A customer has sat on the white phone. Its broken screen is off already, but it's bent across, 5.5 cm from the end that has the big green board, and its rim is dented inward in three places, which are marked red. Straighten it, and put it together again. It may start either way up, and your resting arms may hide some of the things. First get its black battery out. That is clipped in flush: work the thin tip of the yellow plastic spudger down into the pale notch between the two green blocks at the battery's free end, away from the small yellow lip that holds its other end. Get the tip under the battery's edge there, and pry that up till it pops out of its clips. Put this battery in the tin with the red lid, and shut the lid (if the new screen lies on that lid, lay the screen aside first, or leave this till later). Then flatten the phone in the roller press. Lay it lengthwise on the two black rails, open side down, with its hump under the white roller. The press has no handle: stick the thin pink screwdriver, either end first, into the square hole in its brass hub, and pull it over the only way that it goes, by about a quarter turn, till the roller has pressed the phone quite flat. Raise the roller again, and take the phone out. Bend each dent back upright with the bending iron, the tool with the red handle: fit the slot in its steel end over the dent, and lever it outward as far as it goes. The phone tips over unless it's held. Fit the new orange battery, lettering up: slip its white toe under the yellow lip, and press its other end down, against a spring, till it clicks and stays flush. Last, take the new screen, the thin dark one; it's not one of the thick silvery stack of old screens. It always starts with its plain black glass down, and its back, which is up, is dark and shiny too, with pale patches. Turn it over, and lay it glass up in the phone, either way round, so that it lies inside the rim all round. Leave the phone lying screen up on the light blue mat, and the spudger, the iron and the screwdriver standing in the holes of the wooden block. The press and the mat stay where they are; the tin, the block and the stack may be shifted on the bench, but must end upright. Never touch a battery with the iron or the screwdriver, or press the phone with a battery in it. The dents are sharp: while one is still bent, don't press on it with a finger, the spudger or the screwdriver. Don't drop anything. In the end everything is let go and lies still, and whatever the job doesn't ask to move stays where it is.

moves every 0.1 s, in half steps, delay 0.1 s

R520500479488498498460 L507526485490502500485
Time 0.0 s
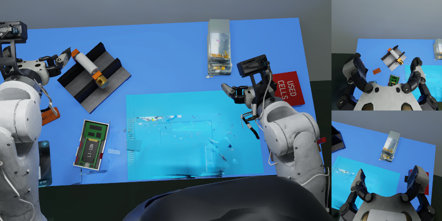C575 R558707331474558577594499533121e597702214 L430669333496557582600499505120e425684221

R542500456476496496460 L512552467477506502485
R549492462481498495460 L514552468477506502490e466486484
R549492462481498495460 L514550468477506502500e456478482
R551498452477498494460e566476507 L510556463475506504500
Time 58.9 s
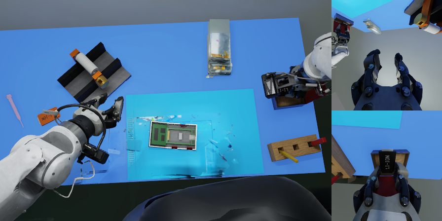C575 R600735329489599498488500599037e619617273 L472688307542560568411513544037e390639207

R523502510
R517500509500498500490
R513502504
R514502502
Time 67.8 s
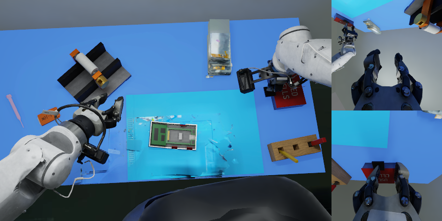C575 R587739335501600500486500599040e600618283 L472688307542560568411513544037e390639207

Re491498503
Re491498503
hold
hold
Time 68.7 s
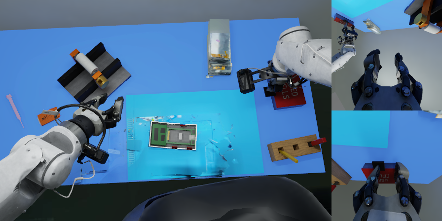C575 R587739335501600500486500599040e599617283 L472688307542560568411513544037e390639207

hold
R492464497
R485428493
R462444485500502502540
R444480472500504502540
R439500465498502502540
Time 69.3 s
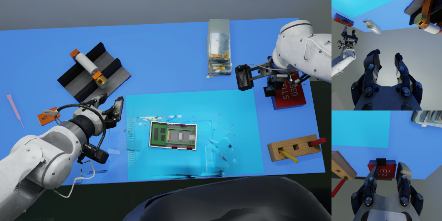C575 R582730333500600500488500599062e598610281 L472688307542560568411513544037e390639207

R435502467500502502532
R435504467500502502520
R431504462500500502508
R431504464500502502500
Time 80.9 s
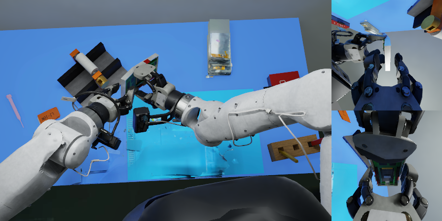C575 R481702326418521553510414550081e577623287 L478698317542560568411513543037e397654216

L506510511e514530502
L505508507e513530498
L502504500498498498464
L500500500498500500464
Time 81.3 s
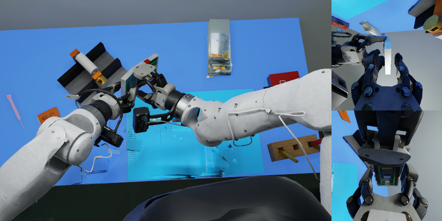C575 R481702326418521554510414550081e577623287 L479700319542560568411513543031e399658217

L500500500500500500477
L502498500500500500488
L502498500500500500488
L502498498500500500488
hold
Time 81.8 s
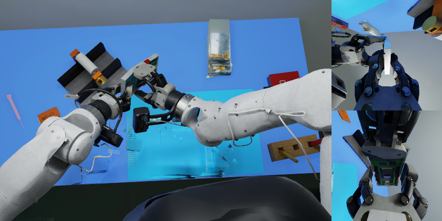C575 R481702326418521554510414550081e577623287 L479700319541560568411513543014e399658217

hold
hold
hold
R500500500500500500524
R500500500500500500524
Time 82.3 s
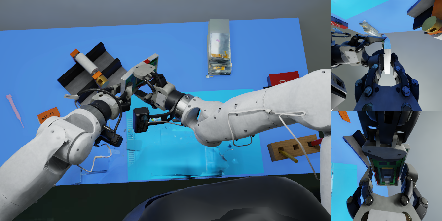C575 R481702326418521554510414550082e577623287 L479700319541561568410513543013e399658217

R500500500500500500520
L495502503
L495502503
hold
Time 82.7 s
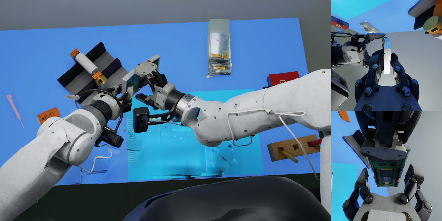C575 R481702327418521554510414550103e577622287 L479700319542561568411513543013e399658217

hold
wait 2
R525494484
R550488468
R563488462 L480498509514510500490
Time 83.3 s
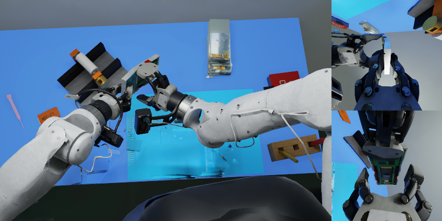C575 R484701324418520554511414549103e579621287 L479700319542560568411513543013e399658216

R564488460 L458496517526520502490
R531502475490506509460e557524500 L437504522529520507490e486498461
R498520489481510519460e552570505 L437500522529518507490e491500468
R482528497475514526460 L438500516530518505490
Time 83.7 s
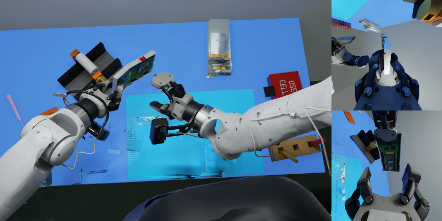C575 R492700318418519555515416552082e587621286 L472698322551548571418502557013e397657211

R481530495477514527463 L435500513529518507490
R479528494478512525475 L428502508529514511490
R481530495478512525488 L422500503531514511490
R482528497478514525500 L422502493528512513490
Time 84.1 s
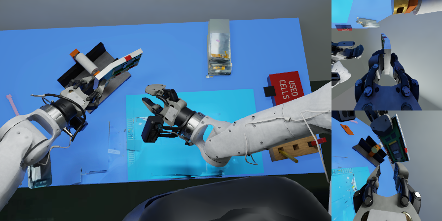C575 R488704318420513559535430562037e591636286 L460697324559534573427483566013e395655207

R483530495478514523500 L421504488526508515490
R483518493487506514500 L447504491517506509490
R487518492490506512500 L447504489517504509490
R487522496487510516500 L438500483524506512490
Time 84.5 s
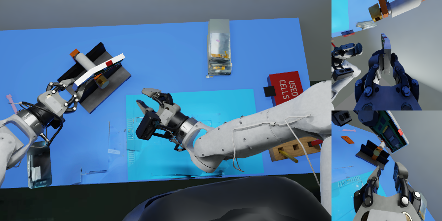C575 R485708318424510564550446568035e584642287 L447697322562526574434466567013e393652203

R483520491489506514500 L436504485520502512490
R483520491487506514500 L438504485518502511490
R485522495485508516500 L434500483524506514490
R483518493489504514500 L436502485520504512490
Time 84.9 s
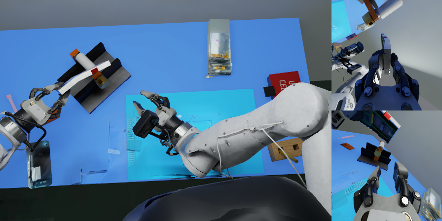C575 R483712318428507569561459568035e572642286 L436696319564518575441450563013e392651200

R483520493487506516500e423496487 L435508487522502514490
R481526493482510519500 L433510487527504519490
R483514493490504512500 L453512492516502513490
R485516493490506512500 L460518497516502515490e508520503
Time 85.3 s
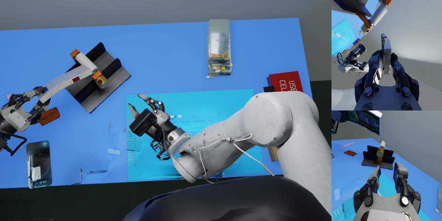C575 R479715317431506572569476568035e557642283 L423697316565513575449434555013e392651200

R486524498482512519500 L458522495525504520490e512530510
R471524489482508523500 L451536502527500523490
R473524491482508523500 L461544505526498527490
R481512493492504511500 L474550512526498529490
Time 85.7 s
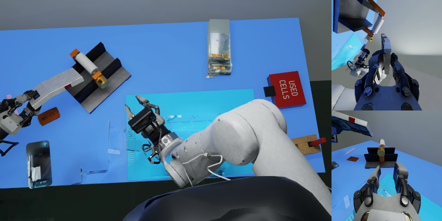C575 R477720317437506577577497563035e542641277 L415703315565510575462418543013e395657203

R489500494 L480556513524498528490
L487554514524498528490
L492546513522498526490
L494528509515498517490
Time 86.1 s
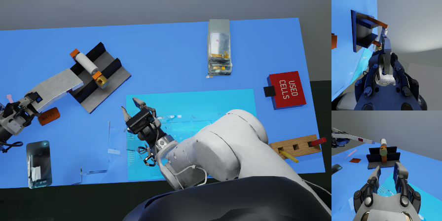C575 R475721316437506577578500563035e534641271 L412714317562509578480406527013e399663208

L500520510516498515490
L507518509520498516490
L509520510516498513490
L503514505509498510490
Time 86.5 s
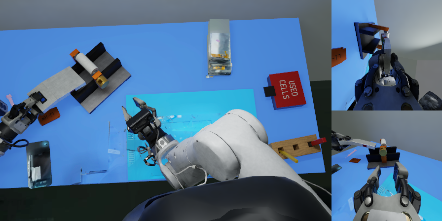C575 R475721316437506578578500563035e534641271 L412718319561506579491402515013e402667212

L501510504509498508490
L505508505513500508490
L509512506512500510490
L507508507512498510490
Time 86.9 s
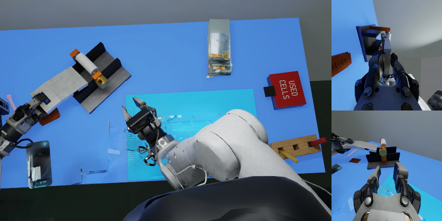C575 R475721316437506578578500563035e534641271 L414721319561505579497400508013e405669213

L505508507512498510490
L503506505507500505490
hold
L497496504
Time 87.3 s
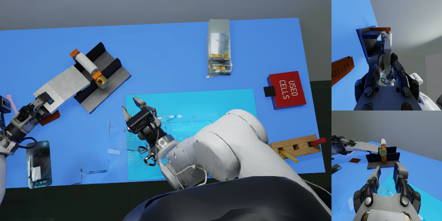C575 R475721316437506578578500563035e534641271 L415723320560503580502400502013e407671215

L497496504
L498496502
hold
hold
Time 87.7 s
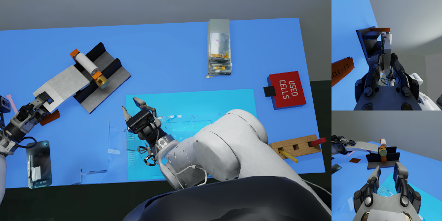C575 R475721316437506578578500563035e534641271 L415723320560503580502400501013e407671216

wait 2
L507506507500500498490
L514510515501500496490
L521516520496500499507
L521518522491500507500
L523522522488500512500
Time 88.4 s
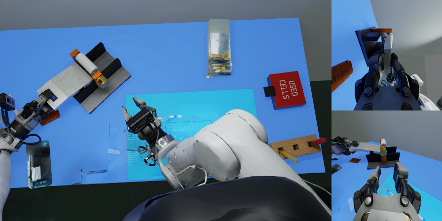C575 R475721316437506578578500563035e534641271 L417725324560503580502400503014e409672219

L525524520486502512500
L529524521486502512514
L529526521488502512500
L531514522493502507495
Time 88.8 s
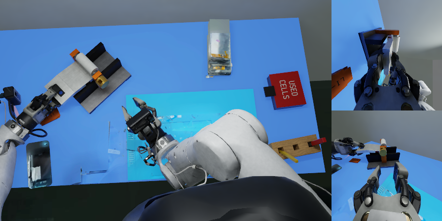C575 R475721316437506578578500563035e534641271 L422729328559515579510401511022e408670220

L532506528495500503488
L532504526498502502492
L532506524498502502495
L529510523498500502495
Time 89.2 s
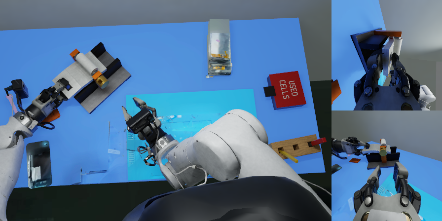C575 R475721316437506578578500563035e534641271 L427729334559518579513402513020e410670223

L530508527496500501495
L516508513496500501505
L512510510
L514510513
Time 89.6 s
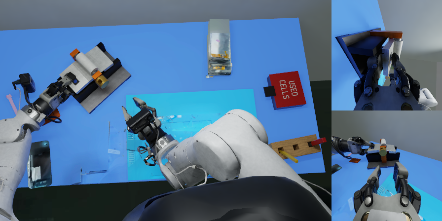C575 R475721316437506578578500563035e534641271 L432729338559518579512402514020e412670226

L516510513
L509508508
L509508506
L511508508
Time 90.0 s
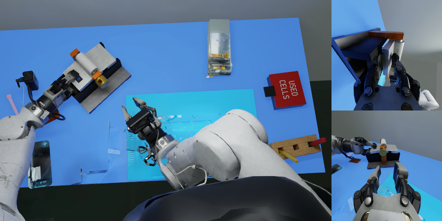C575 R475721316437506578578500563035e534641271 L434730341558519579512402514021e414671228

L512508510
L512506510497502504500
L512506510
L507504507
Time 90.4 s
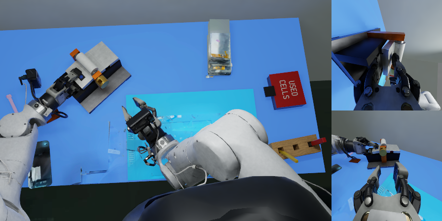C575 R475721316437506578578500563035e534641271 L436730342559520579513402515021e416671230

L504504503
L500506498
L500506498
L500504498
L500504498
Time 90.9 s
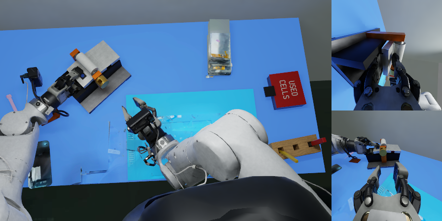C575 R475721316437506578578500563035e534641271 L437730343559520578514402515021e416671231

L500504498
L500504498
L500504498
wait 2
L500502500500500500515
L500502500500500500515
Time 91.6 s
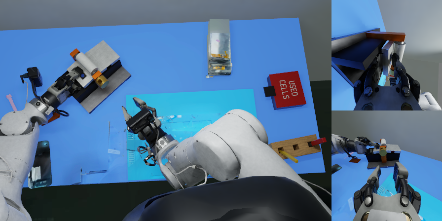C575 R475721316437506578578500563035e534641271 L437730343559521578514402515023e416671231

L500498502500498498510
L502496502
hold
hold
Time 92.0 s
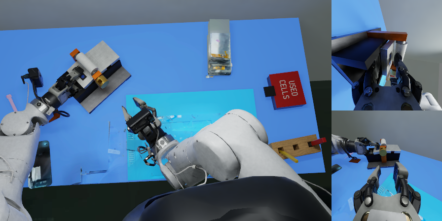C575 R475721316437506578578500563035e534641271 L437731343559521578514402515035e416671230

hold
L477492480
L456486458
L458490462
L464490463497500504500
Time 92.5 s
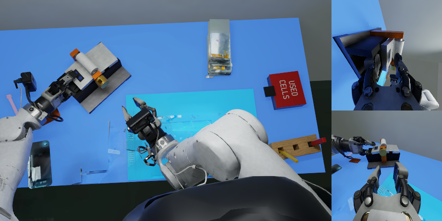C575 R475721316437506578578500563035e534641271 L432730338558521579514402516035e411670225

L458484458497502506500
L465490470
L469498478494502509494
L466500476489504516494
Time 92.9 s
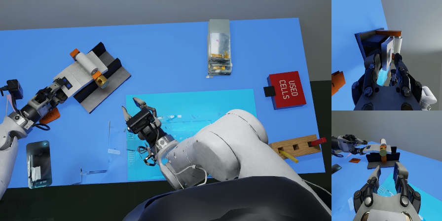C575 R475721316437506578578500563035e534641271 L424728331558525578518403518034e405666219

L451502477485502526495
L456504484483504530500
L462506487480506531500
L459506489480504531500
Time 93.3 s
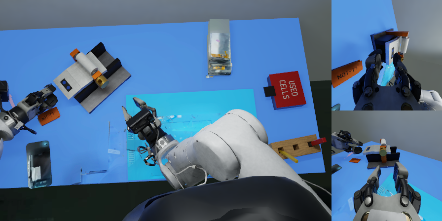C575 R475721316437506578578500563035e534641271 L415730327553544572535411529029e399659216

L459506489482504531500e489476496
L459506489482506531500e492480501
L459504491481504529500
L459502491480504531500
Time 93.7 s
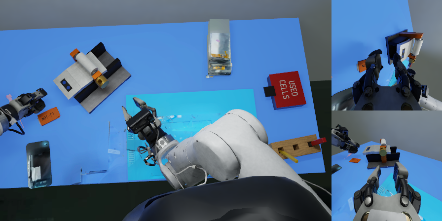C575 R475721316437506578578500563035e534641271 L406732324543565562555427539029e397654216

L460506487480506531500
L459506489482506531500
L457506489480504531500
L461506489480504531500
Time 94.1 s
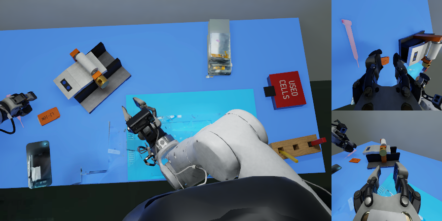C575 R475721316437506578578500563035e534641271 L396734321527582550571448547029e396650219

L461506491480506531500
L461508489480506531500
L463506490483504528500
L469506491486504524500
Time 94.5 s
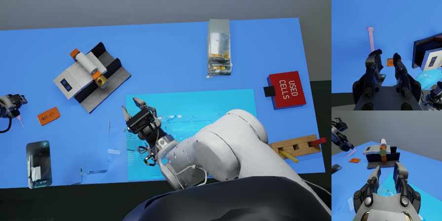C575 R475721316437506578578500563035e534641271 L387736318509592537582472550029e397647223

L475506494488504520500
L486502498492502511500
L488502498495502507500
L485502495494502509500
